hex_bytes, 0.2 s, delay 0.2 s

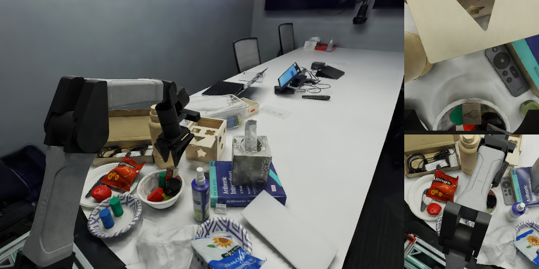R -117 439 546, 12 99 12, 82 -3 -57, 44. Camera 558, -1 52 85, 100 3 0

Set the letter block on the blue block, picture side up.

7EE80284F80280B801684
